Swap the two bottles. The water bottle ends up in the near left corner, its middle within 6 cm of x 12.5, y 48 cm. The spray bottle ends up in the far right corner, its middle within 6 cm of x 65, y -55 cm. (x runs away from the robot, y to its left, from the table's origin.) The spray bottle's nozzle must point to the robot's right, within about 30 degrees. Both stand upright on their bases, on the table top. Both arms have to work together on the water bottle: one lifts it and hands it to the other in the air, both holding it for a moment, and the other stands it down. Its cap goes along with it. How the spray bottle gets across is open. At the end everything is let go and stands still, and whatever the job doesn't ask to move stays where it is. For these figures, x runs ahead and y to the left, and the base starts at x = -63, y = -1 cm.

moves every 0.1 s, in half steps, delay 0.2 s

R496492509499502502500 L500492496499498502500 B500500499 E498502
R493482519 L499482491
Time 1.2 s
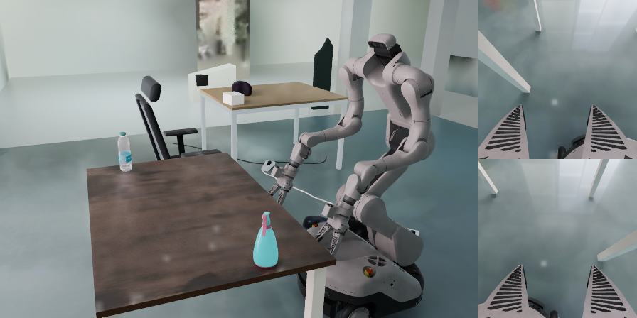C520 R545756769452586482463499593119e660651800 L592757657457588480462502592119e703651693 E500536

R487464538499506508500 L499466480496496505500
R485450550498508510500 L499454474494494509500
R481432570497510514500 L501436466493492512500
R477418581498510516500 L498420461492490514500
R475410591497512518500 L495404453489488517500
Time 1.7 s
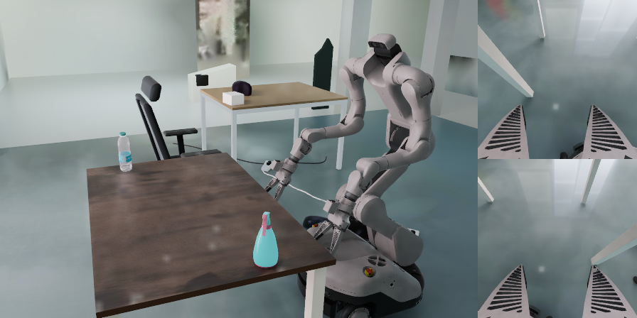C520 R541747777446583483468498595119e663651803 L591749652453585476459503591119e706650694 E500536

R471404590496512520500 L496398451489488517500
R471402592496512520500 L496396449490488520500
R473404590496512520500 L494394448490486520500
R471404590496514520500 L494394448490486520500
R472404588495514519500 L492392450490488520500
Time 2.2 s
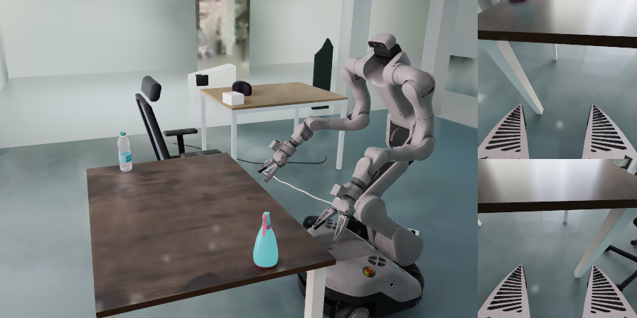C520 R534726798433573488478496597119e671649810 L589727641445575465451505587119e713649699 E500536

R470402587495512519500 L493392448488488519500
R469402589496512520500 L493392448488486519500
R469402589496512520500 L493392446490486520500
R468402588496514520500 L492392443489488522500e503498499
R469404585496512520500 L490398449490488520500e502500494
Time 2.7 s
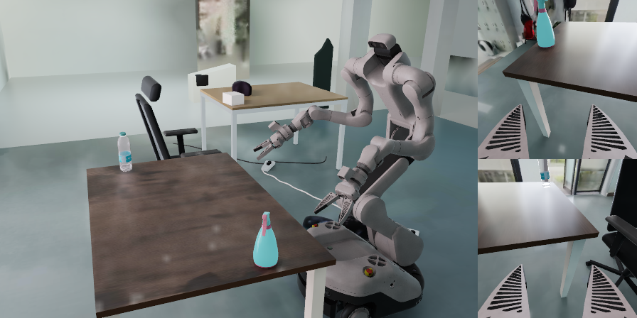C520 R525699824419558495491496600119e675647814 L587698627438560450440504580119e716648704 E500536

R467404579495512519500 L493404452489488517500
R469418567495510517500 L492420460490492513500
R473432552497508514500 L492432467493494512500
R482452536498506510500 L494452476496494509500
R487466523497504507500 L496464483497496507500
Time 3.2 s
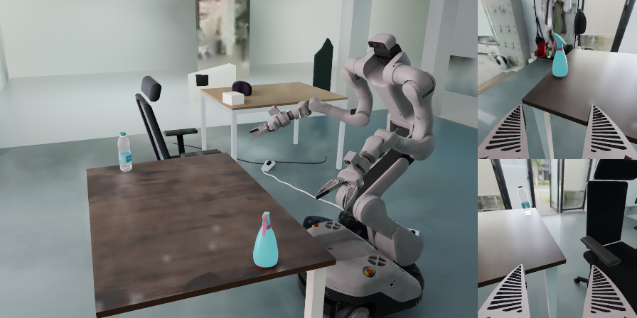C520 R518678845411545503503498600119e671648815 L586676616435547440433501574119e716648704 E500536

R492482510 L497480492e503500488
R495490502 L497490497e505498487
R496496499 L499494497
R498498499
hold
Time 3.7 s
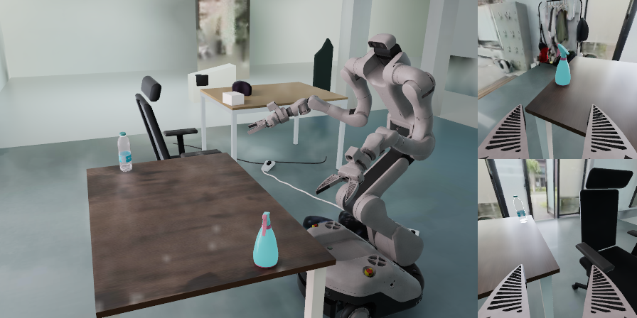C520 R516672850409542505505500600119e669649815 L585670613435543438431500573119e715648702 E500536

hold
B505498502
B509496504
B514494506
B517492507
B519491508
B520490508
B520490508
B520490508
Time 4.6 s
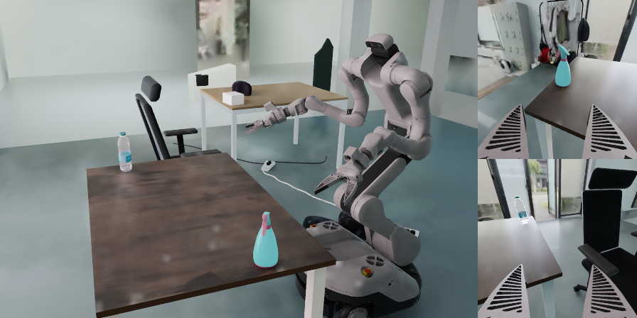C520 R511672848409541503504500600119e665649815 L584670612435543437430500572119e712648703 E500536

B520490507
B520490507
B521490508
B521490508
B521490508
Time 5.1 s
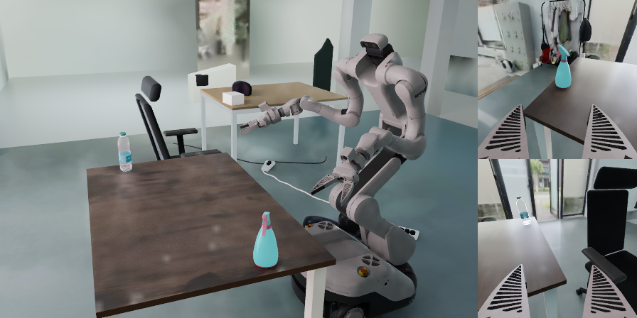C520 R504672845409541502502500600119e657649816 L580670611436543436429500570119e707648704 E500536

B521490508
B520490508
B520490508
B520490508
B520490508
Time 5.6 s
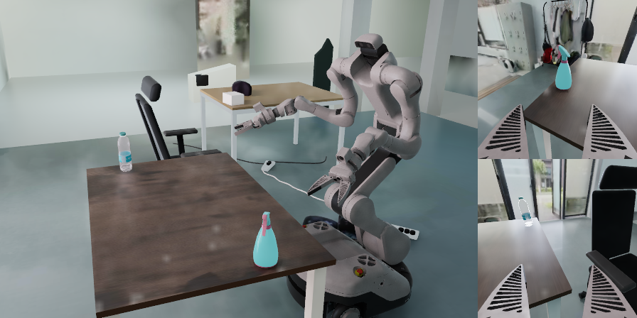C520 R495672842409541500500500600119e650649816 L577670609438543435427500569119e702648705 E500536

B520490508
B520490508
B520490507
B520490507
B520490508
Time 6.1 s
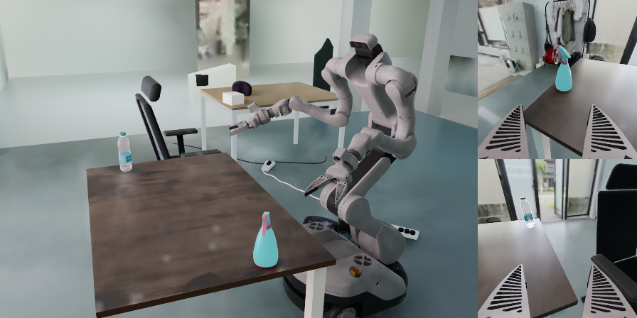C520 R488672839409541498498500600119e643649816 L574670608439543433426500567119e697648706 E500536

B520490508
B520490508
B521490508
B521490508
B521490508
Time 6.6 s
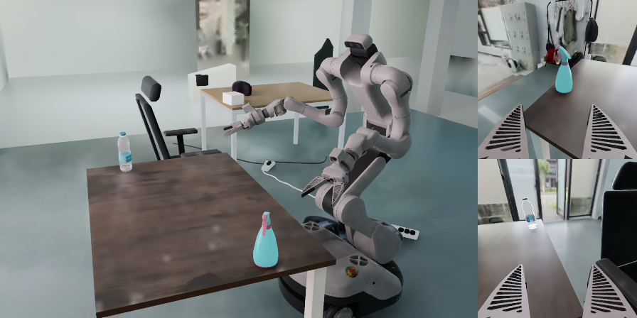C520 R480672836409541496496500600119e635649816 L571670607440543432425500566119e692648707 E500536

B520490508
B520490507
B520490508
B520490508
B520490508
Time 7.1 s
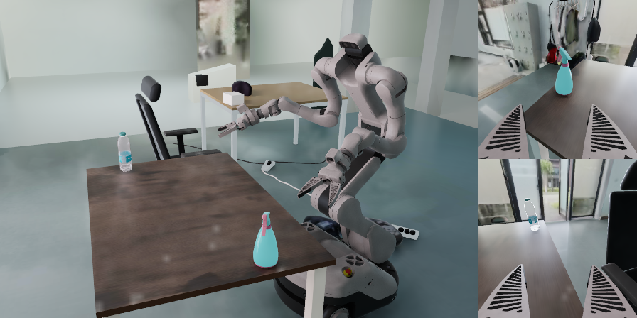C520 R472672832409541494494500600119e628649815 L567670605442543431423500564119e686648708 E500536

B520489508
B520489507
B520489507
B520490508
B520490508
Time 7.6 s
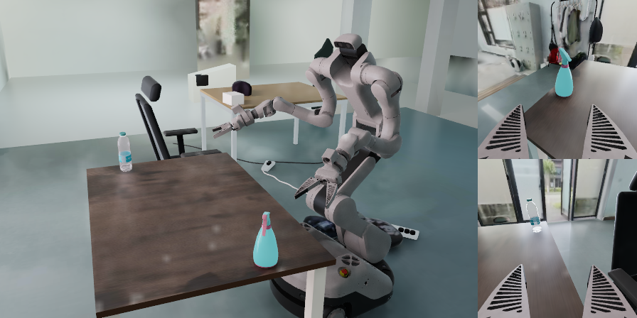C520 R464672829409541492492500600119e620649815 L564670603443543430422500563119e681648709 E500536

B520490508
B520490508
B520490508
B520490508
B521490508
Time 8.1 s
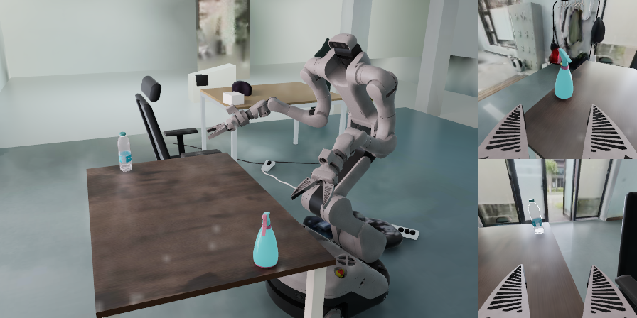C520 R457672825409541491490500599119e613649814 L561670602445543429421500561119e676648710 E500536

B521490507
B521490508
B520490508
B520490508
B520489508
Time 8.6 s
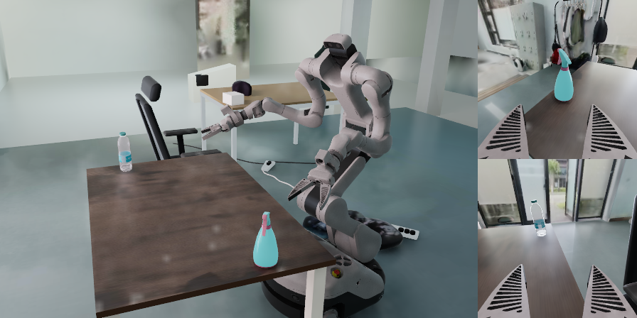C520 R449672821410541489488500599119e606649813 L558670600446543428420500560119e671648710 E500536

B520489508
B520489508
B520490508
B520490507
B520490507
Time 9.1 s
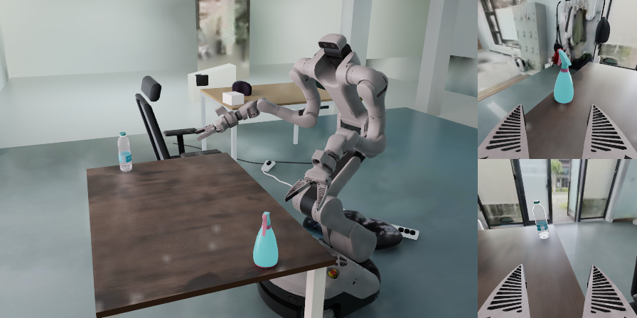C520 R442672817410541487486500599119e598649813 L555670598448543427419500558119e665648711 E500536

B520490508
B520490508
B520490508
B520490508
B520490508
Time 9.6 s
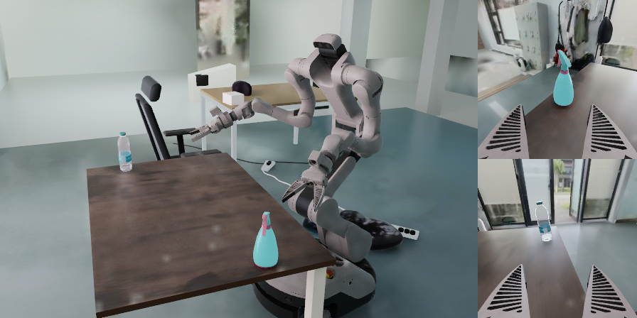C520 R435672813410541485484500599119e592649812 L552670596449543426418500557119e661648711 E500536

B520489507
B520489507
B520489507
B520490508
B520490508
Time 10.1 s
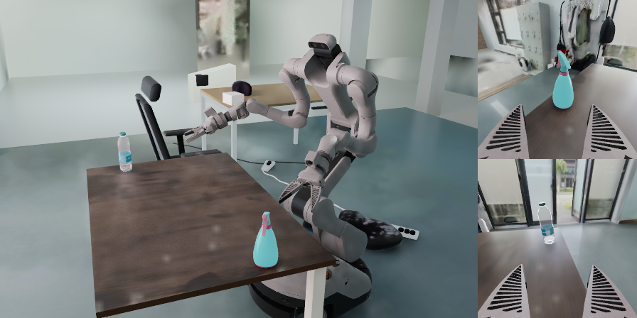C520 R427672809410541484482500598119e584649810 L549670594450543425416500555119e655648711 E500536

B520490508
B520490508
B520489508
B520489508
B520489508
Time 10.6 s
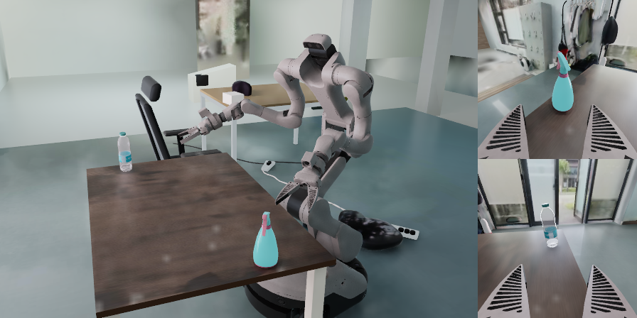C520 R420672804411541482480500598119e577649809 L546670592452543424415500553119e650648711 E500536

B520490508
B520490508
B520490508
B520490508
B520490508
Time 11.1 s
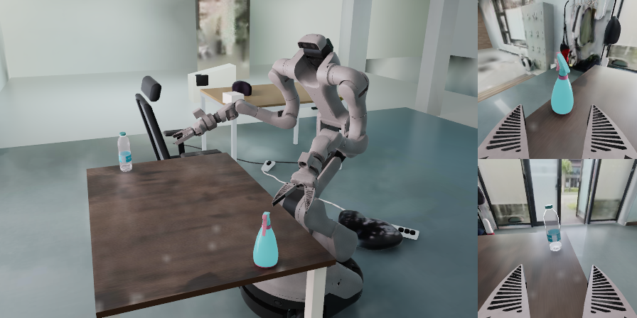C520 R413672800411541480478500598119e569649808 L543670590454543423414500551119e644648711 E500536

B520490507
B520489507
B520489508
B520489508
B520489508
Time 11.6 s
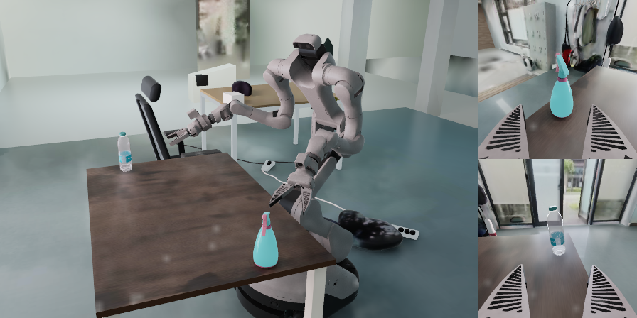C520 R406672795412541478476500597119e562649806 L540670588455543422413500550119e639648711 E500536

B520490508
B520490508
B520490508
B515492506
B511494503
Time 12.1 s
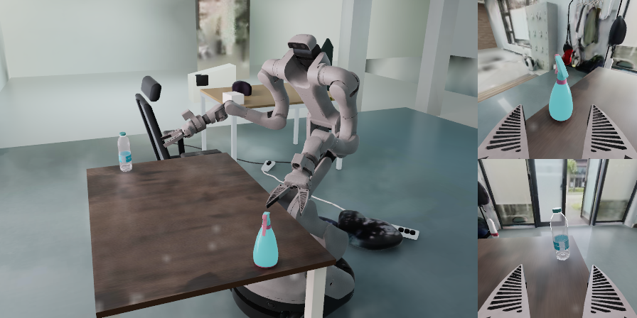C520 R400672790412541477474500597119e556649804 L538670586457543421412500548119e634648711 E500536

B506496501
hold
hold
hold
hold
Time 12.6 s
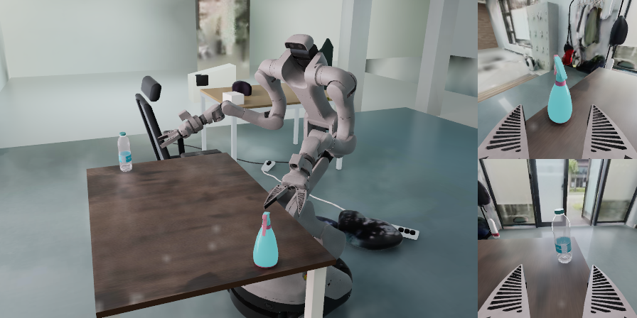C520 R396672788412541476473500596119e551649803 L536670585457543421412500547119e631648710 E500536

R491502498 L493506489
R484504497 L485510480
R467508496502502501500 L469518459
R454514496503504500500 L456524443
R439516496502506501500 L446532427
R430518494502506501500 L440534416
R435514493502506501500 L446530418
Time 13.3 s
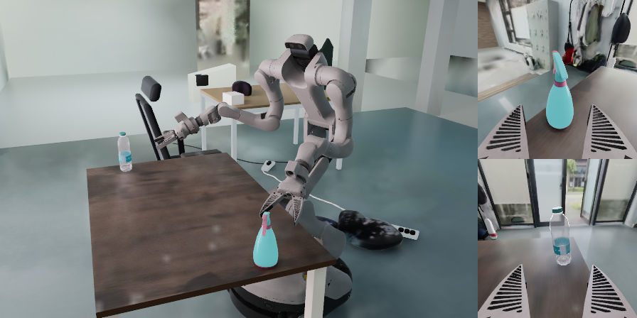C520 R389675788412542478475500597119e546650802 L531675577458544421412500547119e626650703 E500536

R441510496 L453526428
R457506495502504501500 L468518448
R468504497 L477510462
R484500497 L487502479
R494498501 L495498491
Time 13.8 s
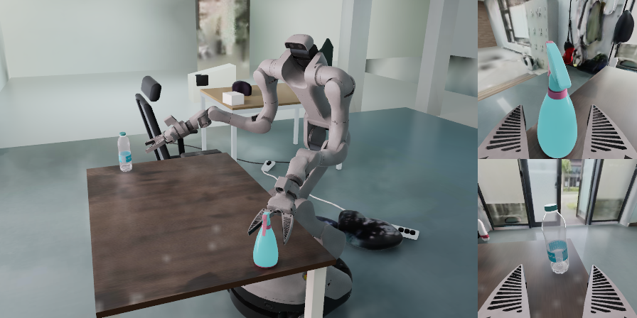C520 R376679787411542482479500598119e535652797 L521683561457544421412499547119e616651690 E500536

L498498496
hold
hold
hold
hold
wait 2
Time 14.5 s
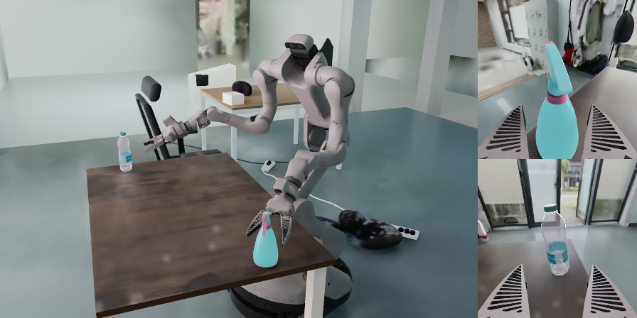C520 R375679786411542482480499598119e533652797 L520683559457543421412500547119e615651688 E500536

hold
R487506497 L500500500500500500492
R475512495 L500500500500500500492
R452520492504498501500 L500500500500500500484
R435528488509496502500 L500500500500500500484
R419532485509496502500 L500500500500500500484
R410532483509496502500 L500500500500500500484
R413530483507496504500 L500500500500500500484
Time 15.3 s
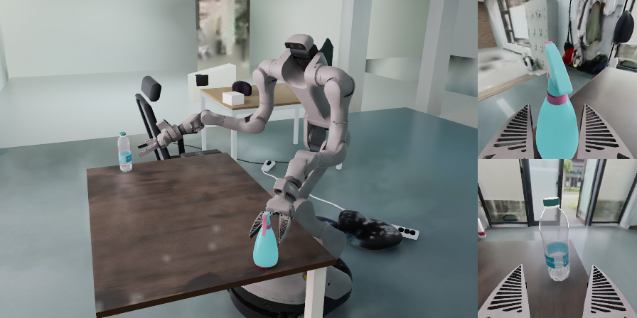C520 R365684785411542482478495597119e525651796 L519683559457543421412500547093e615651688 E500536

R419526485507496504500 L500500500500500500484
R441518490 L500500500500500500484
R457508493502498501500 L500500500500500500484
R478504495 L500500500500500500484
R491500498 L500500500500500500492
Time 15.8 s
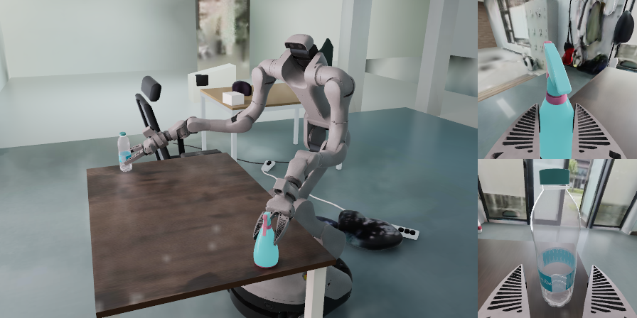C520 R349691782411542482476489596119e509648792 L520683559457543421412500547065e615651688 E500536

L500500500500500500492
L500500500500500500492
hold
R500500500500500500495 L500488500500500500505
R500500500500500500495 L500474500
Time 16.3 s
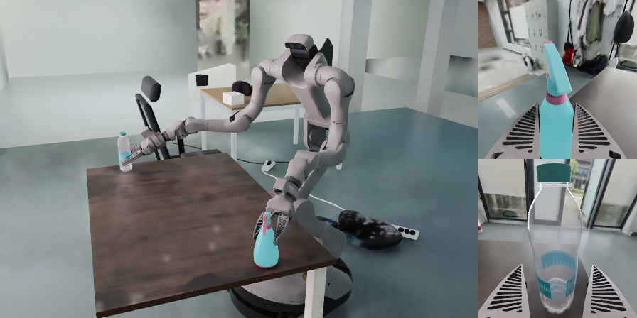C520 R346692781411542482475488596119e507647792 L520683559457543421412500547064e615651688 E500536

R500500500500500500489 L488458511501504498500
R500500500500500500489 L475444521501510498500
R500500500500500500489 L437454551500524500500
R500500500500500500489 L404474579502536501500
R500500500500500500489 L392496595503544500500
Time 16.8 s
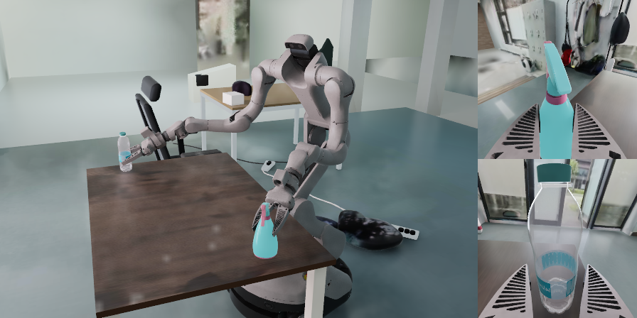C520 R346692781411542482475488596102e507647792 L516674562454543422414500551064e615651686 E500536

R500500500500500500489 L394506596501544498500
R500500500500500500489 L395508598501544498500
R500500500500500500489 L394508596500546500500
R500502500500500500489 L392502592500546500500
R500502500500500500489 L392500592500544500500
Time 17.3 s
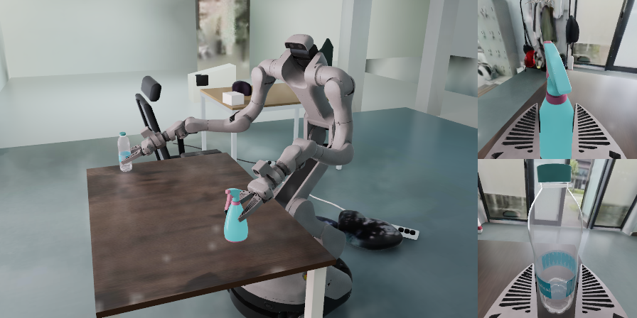C520 R346692781411542482475488596079e507647792 L490672585429543445439500579064e618648678 E500536

R500500500500500500489 L392496592500544500500
R500502500501500498489 L391496591500544500500
R500502500501500498495 L394494584499542502500
R500502500500500500495 L397492581499542502500
R500502500500500500495 L413492568500534500500
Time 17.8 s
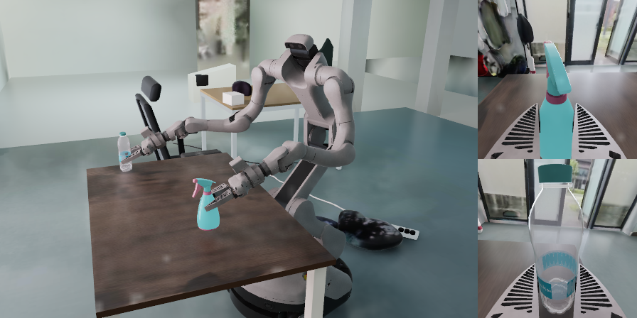C520 R346692781411542482475488596073e507647792 L463673609413544477474500597064e614643665 E500536

R498500499500500500505 L427490554502528501500
L448492537500520503500
L464494525500514503500
L481496513500506500500
L492498506
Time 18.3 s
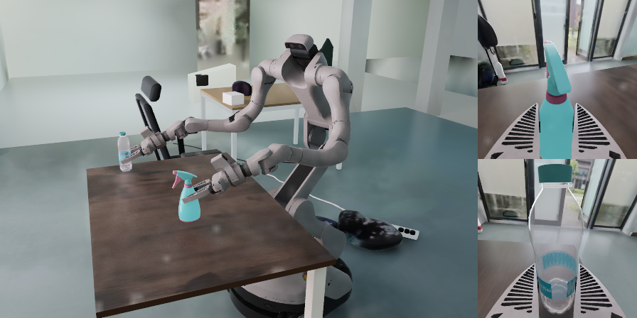C520 R346692781411542482475488596073e506647792 L446672624410543499499500600064e603638655 E500536

L499502504
L499504504
L499504502
L499506502
L499504502
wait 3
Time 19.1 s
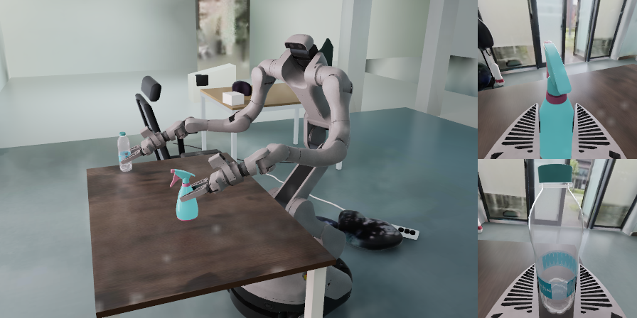C520 R346692781411542482475488596073e506647792 L444672625410543501501500600064e601637654 E500536

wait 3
R500492500 L500508500
R500484500 L500516500
R500464500 L500530500
R500450503 L500544500
R501444506 L500546500
R502446504 L501540498
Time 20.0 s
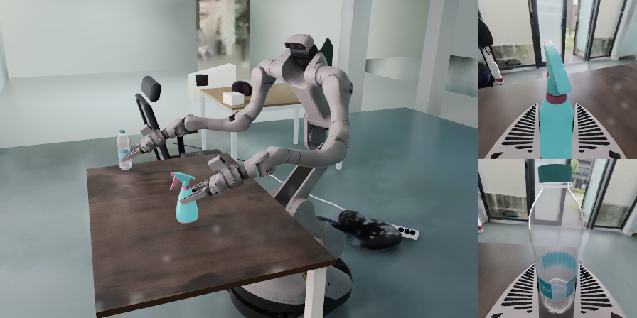C520 R346687780411542482475488596073e506647792 L444676626410543501501499600064e601637654 E500536

R502460501 L501526498
R502472501 L501520498
R500486503 L501510498
R500494503 L501506498
hold
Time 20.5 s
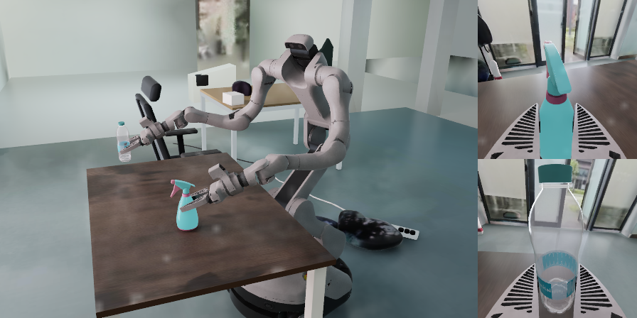C520 R346678780411542482475488596073e505646793 L444683626410543501501499600064e600638655 E500536

hold
hold
hold
hold
hold
hold
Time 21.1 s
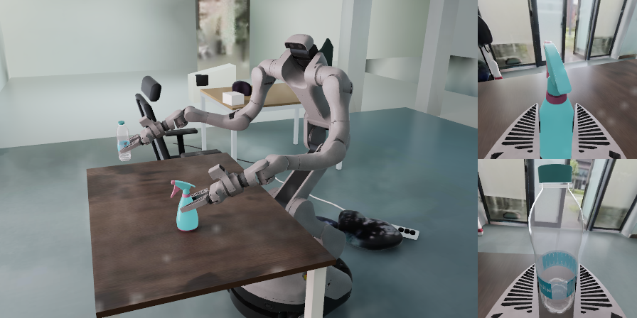C520 R346677781411542482475488596073e505646794 L444683626410543501501500600064e600638655 E500536

hold
R509498492500498500500 L501500498500500500540
R518498484500494500500 L501500498500500500540
R539502465500488500500 L503500500500500500540
R554504454501484498500 L503498500500500500522
R575506435501476498500 L507494498500500500513
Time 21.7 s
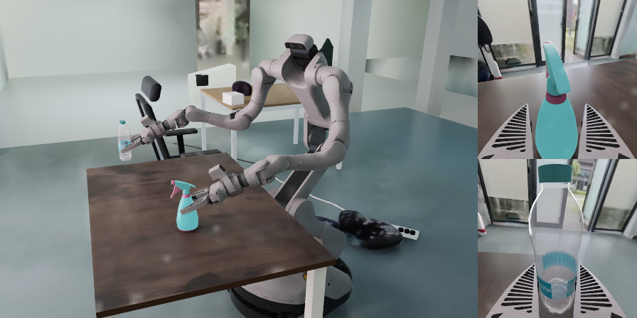C520 R348676778411541479472488595073e508647795 L444684626410543501501500600103e601638655 E500536

R589506421501472498500 L513492497500500500505
R601508413501468498500 L527490496
R604506409501466498500 L537486499
R607504409500466500500 L553480502
R605502408500468500500 L564476504
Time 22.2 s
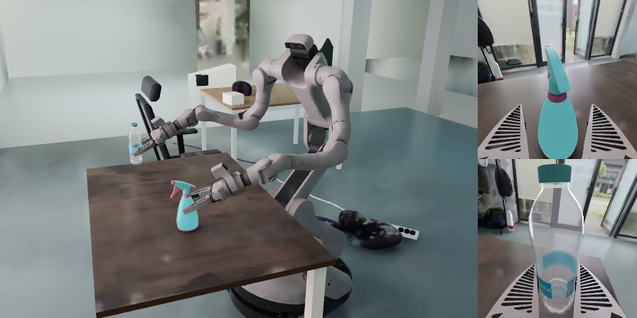C520 R368675760418541460451488587073e520649803 L447681625410543500501501600119e604639656 E500536

R607504409501468498500 L576470511
R607502409500466500500 L584466518
R604500409500466500500 L582462539503504500500
R604500409502466501500 L576460555502506501500
R605498408502466501500 L561460577503508503500
